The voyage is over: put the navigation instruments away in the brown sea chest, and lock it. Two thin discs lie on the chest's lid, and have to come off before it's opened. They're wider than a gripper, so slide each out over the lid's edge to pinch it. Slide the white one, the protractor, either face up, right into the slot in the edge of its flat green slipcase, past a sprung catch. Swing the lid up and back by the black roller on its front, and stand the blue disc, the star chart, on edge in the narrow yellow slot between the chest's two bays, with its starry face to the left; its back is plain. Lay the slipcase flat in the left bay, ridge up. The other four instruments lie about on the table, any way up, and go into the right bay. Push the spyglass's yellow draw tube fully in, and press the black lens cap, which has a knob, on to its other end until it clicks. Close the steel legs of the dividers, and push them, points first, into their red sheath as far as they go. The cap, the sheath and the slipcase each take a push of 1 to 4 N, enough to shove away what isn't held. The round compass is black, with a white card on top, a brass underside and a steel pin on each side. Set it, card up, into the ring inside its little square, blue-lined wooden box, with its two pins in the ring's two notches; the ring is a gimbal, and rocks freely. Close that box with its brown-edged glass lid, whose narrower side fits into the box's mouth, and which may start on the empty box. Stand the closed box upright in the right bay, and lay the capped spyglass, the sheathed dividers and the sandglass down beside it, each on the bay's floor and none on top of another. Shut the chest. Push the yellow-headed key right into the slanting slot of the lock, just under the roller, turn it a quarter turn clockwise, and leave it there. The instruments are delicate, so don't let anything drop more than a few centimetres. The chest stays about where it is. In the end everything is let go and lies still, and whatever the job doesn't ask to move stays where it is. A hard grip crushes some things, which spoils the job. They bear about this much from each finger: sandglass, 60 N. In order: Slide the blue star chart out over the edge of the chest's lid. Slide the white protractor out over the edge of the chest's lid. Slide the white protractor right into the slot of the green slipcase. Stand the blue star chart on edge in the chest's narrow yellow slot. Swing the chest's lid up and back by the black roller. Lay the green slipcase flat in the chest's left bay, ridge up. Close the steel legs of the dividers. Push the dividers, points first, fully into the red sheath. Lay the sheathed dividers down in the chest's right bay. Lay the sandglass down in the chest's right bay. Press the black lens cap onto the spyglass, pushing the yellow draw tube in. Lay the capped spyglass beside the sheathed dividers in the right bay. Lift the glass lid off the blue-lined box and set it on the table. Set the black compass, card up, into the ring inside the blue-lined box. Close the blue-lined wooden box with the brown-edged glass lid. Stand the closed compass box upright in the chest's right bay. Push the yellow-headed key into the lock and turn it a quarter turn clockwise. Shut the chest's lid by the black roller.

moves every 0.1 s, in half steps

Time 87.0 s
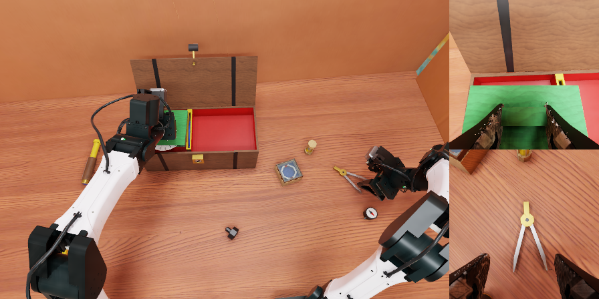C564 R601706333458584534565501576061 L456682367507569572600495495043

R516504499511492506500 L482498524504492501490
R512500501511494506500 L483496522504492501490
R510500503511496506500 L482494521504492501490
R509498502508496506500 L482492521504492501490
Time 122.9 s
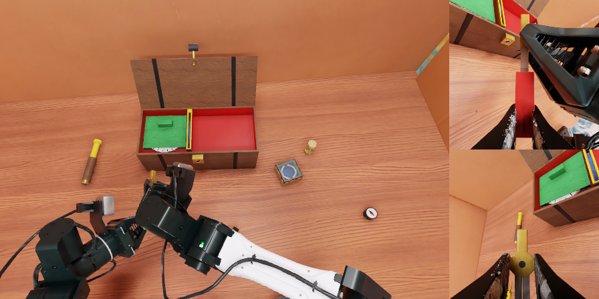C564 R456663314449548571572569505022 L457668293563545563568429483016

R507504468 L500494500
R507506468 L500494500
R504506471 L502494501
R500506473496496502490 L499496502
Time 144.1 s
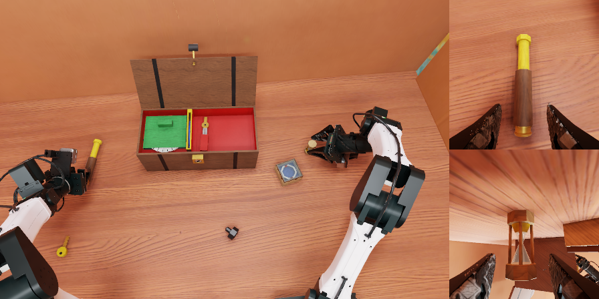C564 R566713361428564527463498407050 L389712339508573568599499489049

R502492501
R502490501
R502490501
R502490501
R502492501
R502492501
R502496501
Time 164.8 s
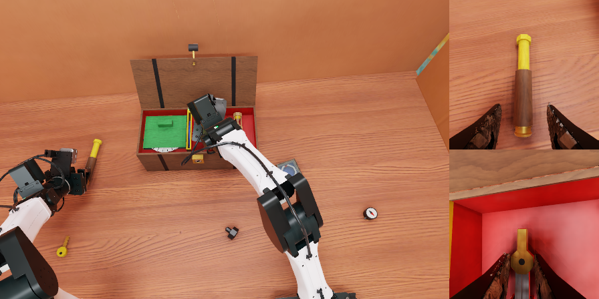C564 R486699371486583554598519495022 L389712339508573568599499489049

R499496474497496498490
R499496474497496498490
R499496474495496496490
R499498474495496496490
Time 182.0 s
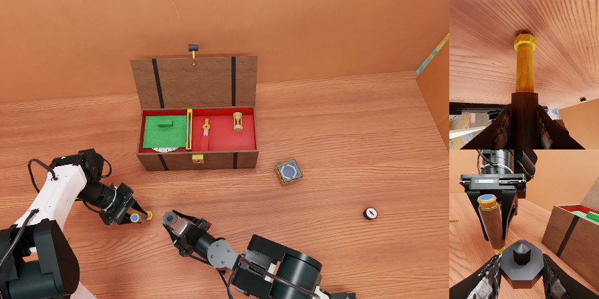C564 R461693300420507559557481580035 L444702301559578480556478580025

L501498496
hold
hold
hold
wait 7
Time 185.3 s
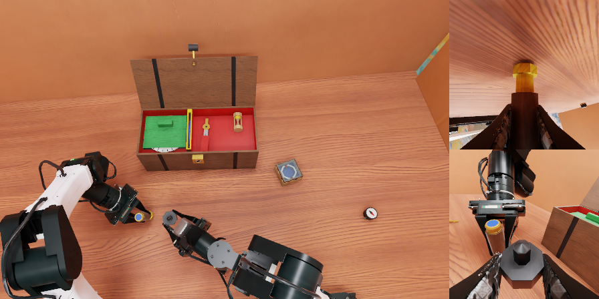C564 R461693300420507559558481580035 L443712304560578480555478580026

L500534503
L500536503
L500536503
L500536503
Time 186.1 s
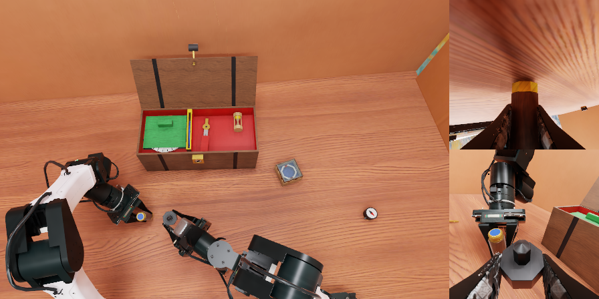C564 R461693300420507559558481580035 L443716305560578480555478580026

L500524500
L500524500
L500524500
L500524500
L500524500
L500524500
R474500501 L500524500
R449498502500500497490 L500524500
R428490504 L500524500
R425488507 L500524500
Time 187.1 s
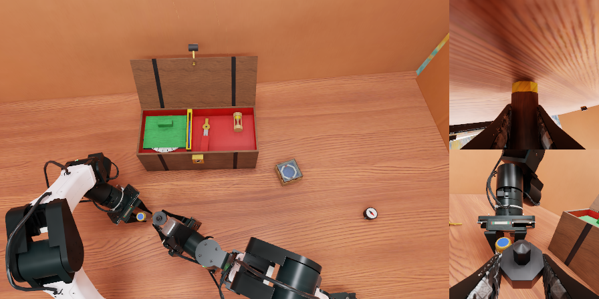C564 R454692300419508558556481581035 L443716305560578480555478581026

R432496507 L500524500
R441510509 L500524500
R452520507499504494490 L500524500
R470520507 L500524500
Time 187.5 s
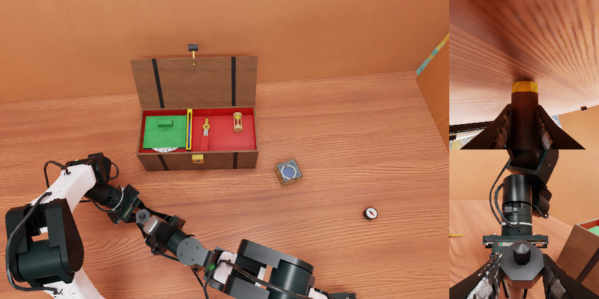C564 R443689301419506558556481581035 L443716305560578480555478581026

R475524507 L501522498
R475528507 L501522498
R474532505499502494490 L501522498
R480530503499502494490 L501522498
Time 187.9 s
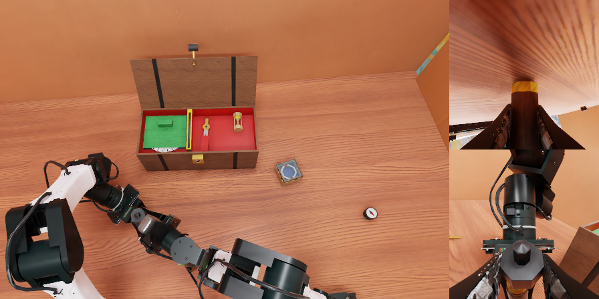C564 R440690302419506558556481580035 L443716305560578480555478581026

R486532505 L500522500
R491536506499504494490 L501522498
R494538508499504494490 L500522500
R496534509 L500522500
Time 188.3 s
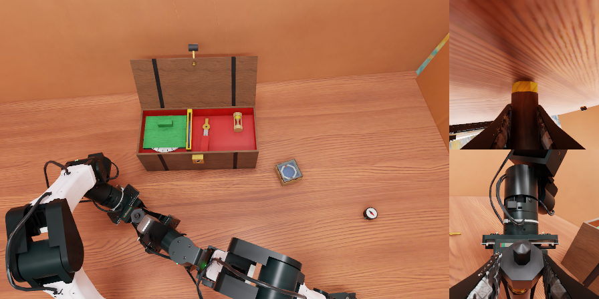C564 R440692302419508558556481580035 L443716305560578480555478581026

R496528509 L500522500
R497524508 L501522498
R495520506 L500522500
R495518506 L501522498
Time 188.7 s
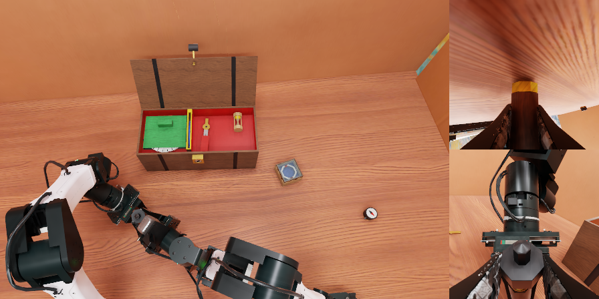C564 R440693302419508558556481580035 L443716305560578480555478581026

R495518506 L501522498
R495518506 L501522498
R498516506 L501522498
R499508504 L501522498
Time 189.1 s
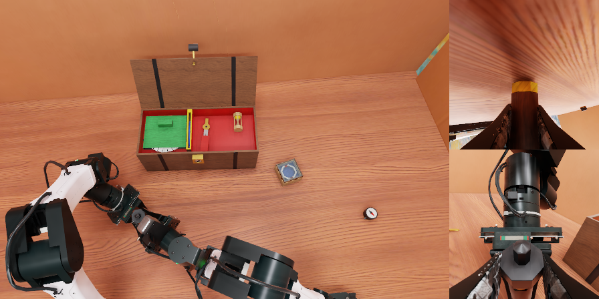C564 R439696302420509559557480580035 L443716305560578480555478581026

L501522498
L500522500
L501522498
L501522498
L501522498
L501522498
R498504496 L501522498
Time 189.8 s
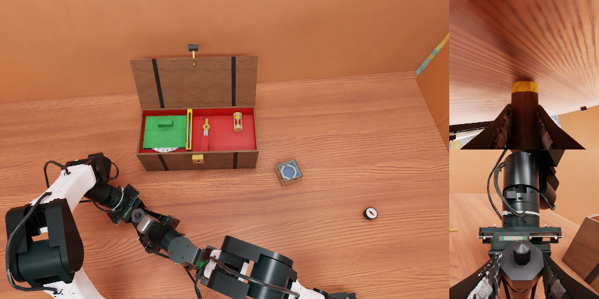C564 R439696303420509559557480580035 L443716305560578480555478581026

R496508492500498497490 L500522500
R498514493 L501522498
R498516493498498496490 L501522498
R498516493 L501522498
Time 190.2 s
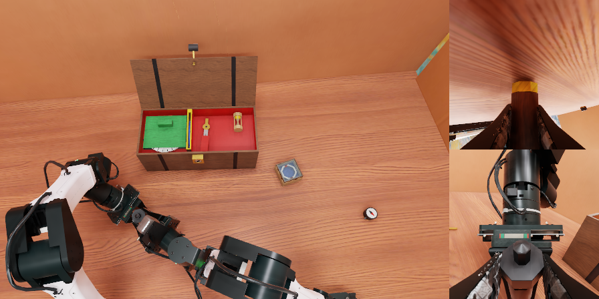C564 R439696303420509560557480580035 L443716305560578480555478581026

R499514494 L501522498
R499512494 L501522498
R499512494 L501522498
R499512494 L500522500
R499510494 L501522498
R499510494 L500522500
R499510494 L501522498
R501510496 L501522498
R500508497 L501522498
R501508498 L501522498
R500506497 L501522498
R500506497 L501522498
R501506498 L501522498
R501498498 L501522498
R501490498502498501490 L501522498
R500490500 L501522498
R500492500 L501522498
R500492500 L501522498
R500492500 L500522500
R500492500 L501522498
R500492500 L501522498
R500492500 L501522498
R501492498 L501522498
R500492497 L501522498
R500492497 L501522498
R501492498 L501522498
R501492498 L501522498
R500492497 L501522498
R500492497 L501522498
R500494497 L501522498
R501494498 L500522500
R500494500 L501522498
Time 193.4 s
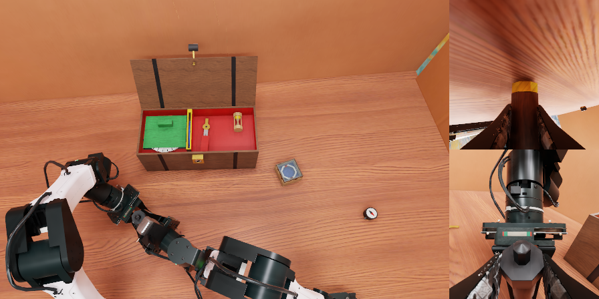C564 R439697302420510559556479580035 L443716305560578480555478581026

R500494500 L501522498
R500494500 L501522498
R500494500 L501522498
R500496503 L501522498
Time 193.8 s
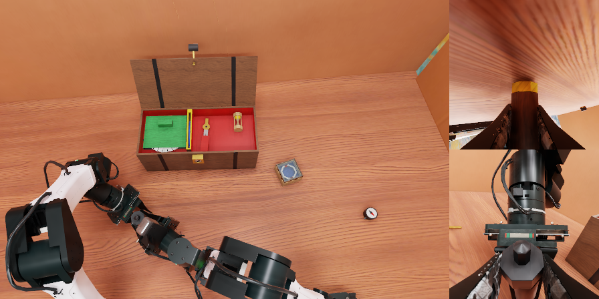C564 R438697301419509558555479581035 L443716305560578480555478581026

R502496504 L501522498
R504496505 L501522498
R504496505 L501522498
R504498505 L501522498
R506496509499506502490 L501522498
R506496515500506500490 L501522498
R508496516500506500490 L501522498
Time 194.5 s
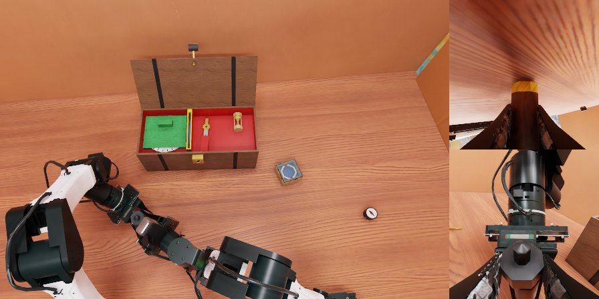C564 R438696301419509558555479581035 L443716305560578480555478581026

R508498513 L501522498
R508500513 L500522500
R506500512 L501522498
R506500512 L501522498
R506500512 L501522498
R504500511 L501522498
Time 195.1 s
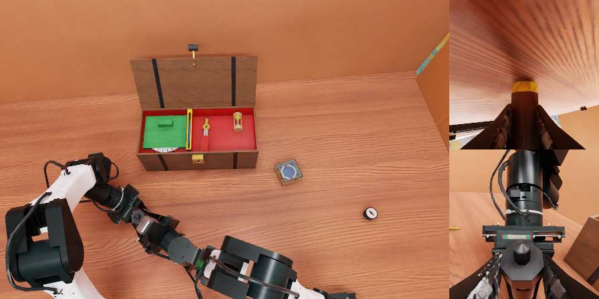C564 R439696302419509558556479580035 L443716305560578480555478581026

R504500508 L501522498
R502500504 L501522498
L501522498
L501522498
L501522498
R496500495 L501522498
R494502491 L501522498
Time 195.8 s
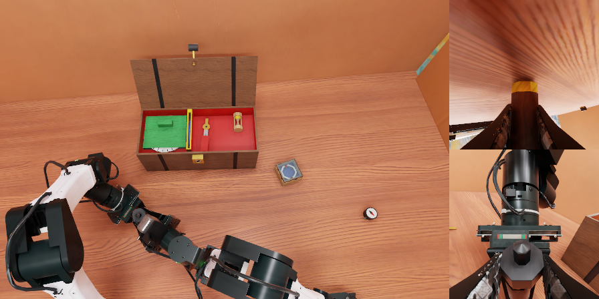C564 R439696303420509560557479579035 L443716305560578480555478581026

R494508491498498499490 L501522498
R494514491 L501522498
R494514491 L501522498
R494514491 L501522498
R494514491 L501522498
R494514491 L501522498
R496514492 L501522498
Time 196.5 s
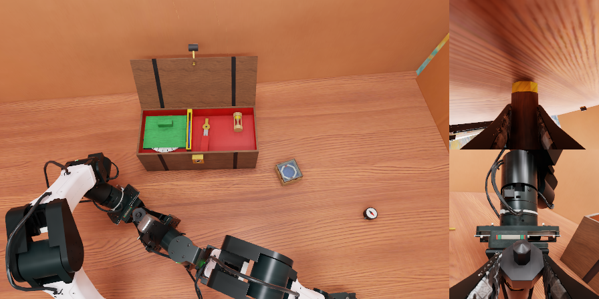C564 R440696303421509560557479579035 L443716305560578480555478581026

R496516492 L501522498
R496516492 L501522498
R496512495 L500522500
R498510496 L501522498
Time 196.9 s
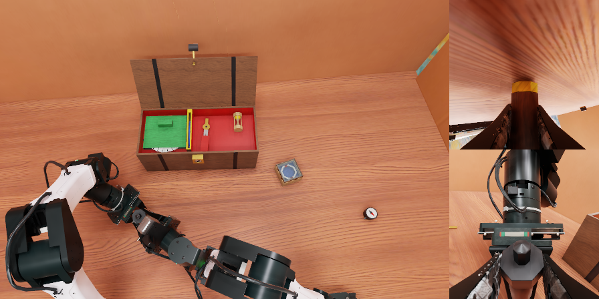C564 R439697303420509559557479580035 L443716305560578480555478581026

R498506499 L501522498
L501522498
L501522498
L501522498
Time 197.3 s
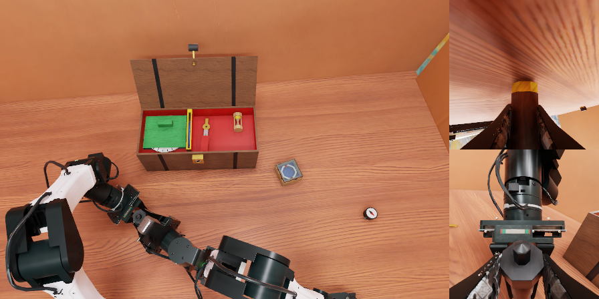C564 R439698302420510559557479580035 L443716305560578480555478581026

L501522498
L501522498
R499504504 L501522498
R501508508 L501522498
R501510508 L501522498
R501514508 L501522498
R501520508 L501522498
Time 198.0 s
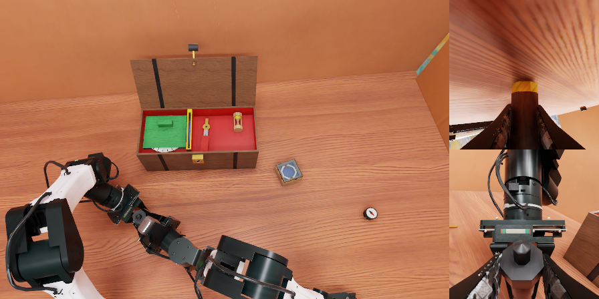C564 R439698303420509559557480580035 L443716305560578480555478581026

R500524510 L501522498
R500530510497500498490 L501522498
R500518507 L501522498
R500518507 L501522498
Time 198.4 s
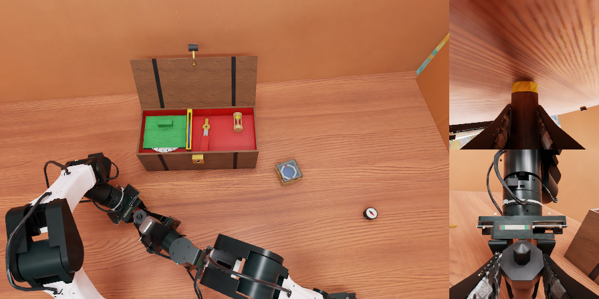C564 R439699303420508560557480580035 L443716305560578480555478581026

R500518507 L501522498
R500518507 L501522498
R500518507 L501522498
R500518507 L501522498
R500518507 L501522498
R500518507 L501522498
R501524508 L501522498
R500530510 L501522498
R500532510 L501522498
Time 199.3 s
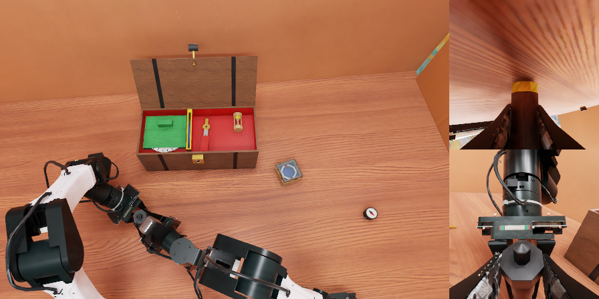C564 R439699303420507560558481579035 L443716305560578480555478581026

R500532510496498495490 L501522498
R500530510498498493490 L501522498
R500532510496498492490 L501522498
R500530510496498492490 L501522498
R500530510496498492490 L501522498
R500530510496498492490 L501522498
R500530510498498493490 L501522498
R500528510498498493490 L501522498
R500532510496498492490 L501522498
R499516504498498496490 L498512499499500502490
R497502498500500500490 L497502500500498500490
R498504499500500500525
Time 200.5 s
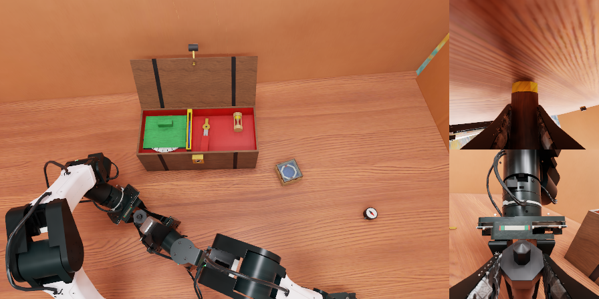C564 R439699303420506560558481579036 L443716305560577480555478581026

R500506500498500499525
R500506503500500497521
hold
hold
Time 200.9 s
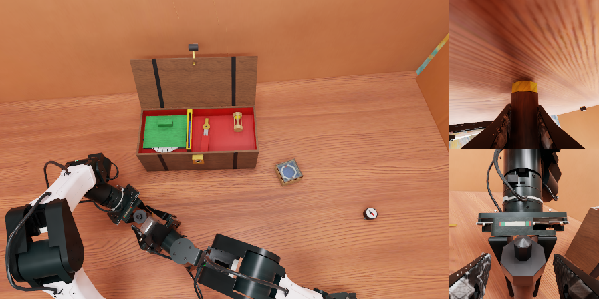C564 R439701303420508560557481580059 L443716305560577480554478581026

R500496503
R500496503
hold
R524496485
R548494466
R552494464
R559476481494504498500 L500500500
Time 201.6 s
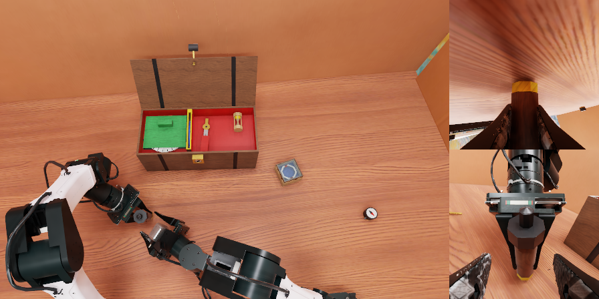C564 R445704299420512558556480581059 L443716305560577480554479581026

R568452503490510500500 L500496500
R559450511490512503500 L500496500
R559452524488514503506 L503466502502502501490
R567466530482516497506 L506436505503504502490
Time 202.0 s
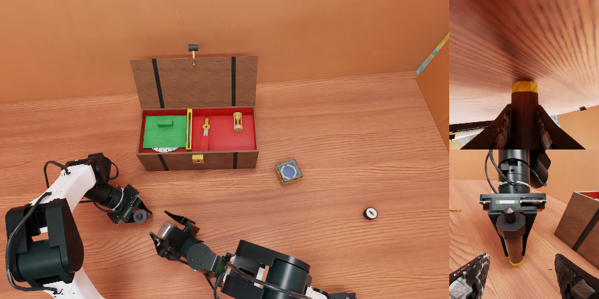C564 R454701299423520560558482580063 L444715304560577479554480582026

R567464530484516498500 L504422511508504503490
R561456525486514505500 L511408536521506508490
R561466523484512501500 L518402546529508511490
R565476523481512498500 L525400546529510514490
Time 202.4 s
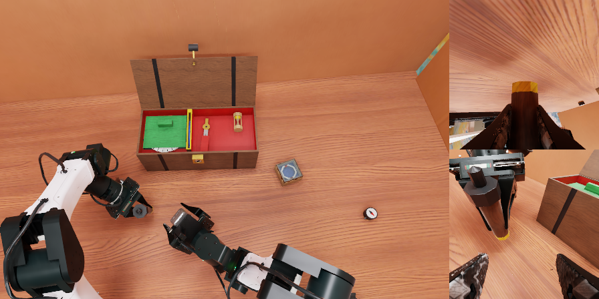C564 R464698304430530564564486576064 L446704308558579482557476578026

R545472516489510504500 L517422535520508513490
R544472515489508504506 L517424535522508514490
R554486515484508498506 L519422539525508516490
R564480521484512498500 L524412545530510517490
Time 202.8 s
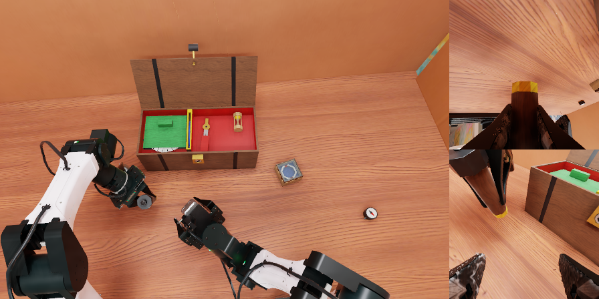C564 R472696308435539565567490573070 L450696313553584487563472573026

R563474522483512500500 L529404551534510521490
R566478522481512498500 L532408554536512522490
R556476522484510501500 L527420547533510519490
R552468524486510502507 L527422547534510521490
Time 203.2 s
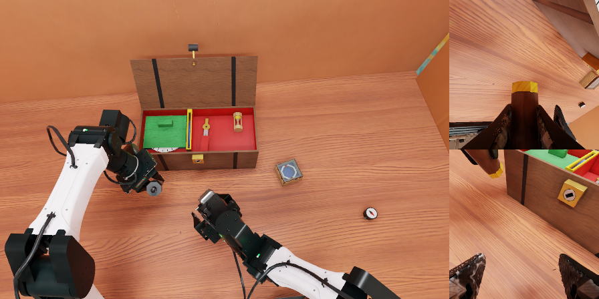C564 R484697311443552564572494569071 L457687321546589497570467563026

R554466528484510501507 L526424552535510523490
R541460528489508504500 L524430545532510521490
R543456532491508506500 L527438547533510522490
R552462531487510500500 L528446553534510525490
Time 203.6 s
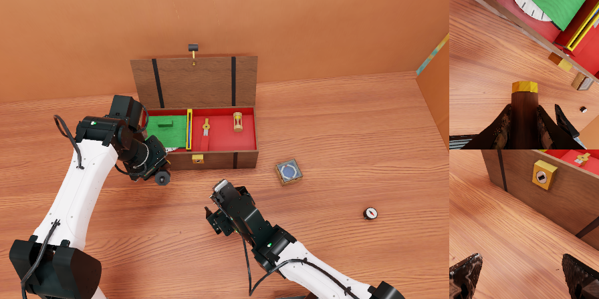C564 R493697314450560562576498564076 L462679327539592507576464554026

R543466527492508501500 L521456546529508521490
R543462529492506501506 L524462555531510523490
R553466532490506497506 L525464563534510525490
R541466528496504499500 L521470556529508521490
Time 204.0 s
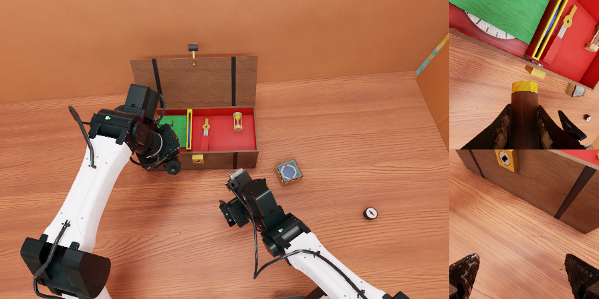C564 R505696319459571557582502557081 L469674335531593520583463542026

R542464531497504498500 L523470552532510524490
R552472531489504494500 L525468561537512525490
R543472529494504495500 L521470553531510523490
R545478533494504495506 L523474552532512524490
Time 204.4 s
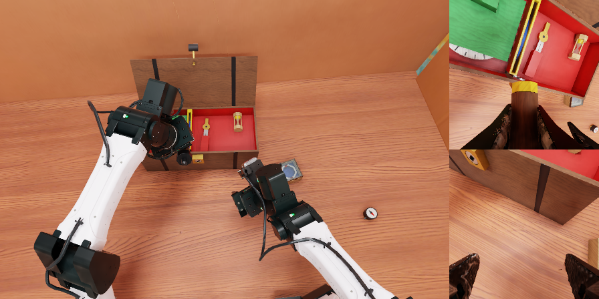C564 R514694322465577553586504551083 L474672343526591532588464532026

R555490531487504490506 L525474563537512527490
R546490529490504493500 L521474553532510524490
R548488533490502493500 L523478552533512527490
R558490533487504490500 L526480562537514527490
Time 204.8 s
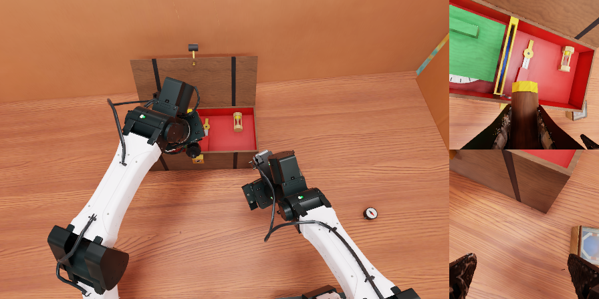C564 R523695326472585545589505545087 L480672351520588544593468521026

R549490531492504491500 L519478554532510524490
R552492531492504491500 L522488551533512527490
R561496533486504489500 L525488561537512527490
R552496531492504491500 L518492546531510525490
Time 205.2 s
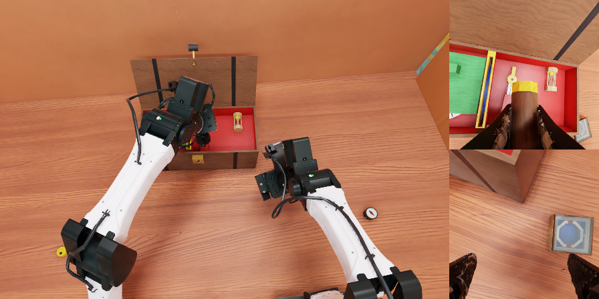C564 R533696330479590538592505539087 L486671360518579558596472508026

R552500531492504491500 L519520539526510529490
R554502528488504489500 L518534543526510529490
R556502532488504489500 L517536540523508529490
R550502527493504490500 L512540531517506528490
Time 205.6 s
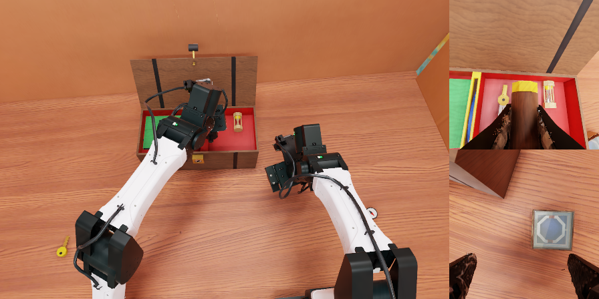C564 R540698333484594530594505535087 L491676367516572568598479499026

R542500521494502491500 L508532526517504525490
R538500519497502490500 L503524522514504521490
R534500518497500490500 L502520517513502520490
R529500514497500490500 L502516514510502517490
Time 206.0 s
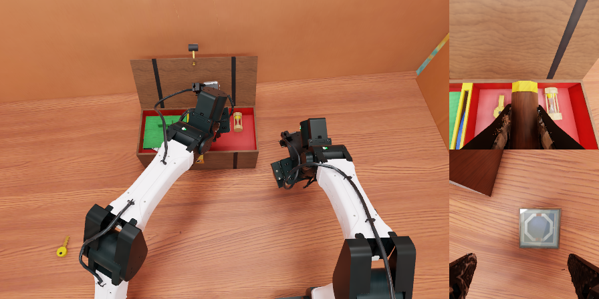C564 R545699335487596526594504533087 L493681371514568572599485495026

R526500515498500493500 L502514511508502516490
R525500513498500493500 L502512511509502514490
R526500512498502493500 L502512511509500514490
R524498511500500493500 L502514511506500515490
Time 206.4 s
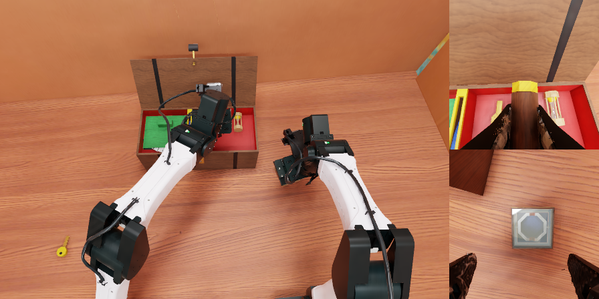C564 R547699337488596524595504532087 L494683373513565575599488493026

R523498509500500493500 L501512508505500514490
R518496509 L500506507504500511490
R514496508 L498498506506498509490
R512496507 L496496505504498508490
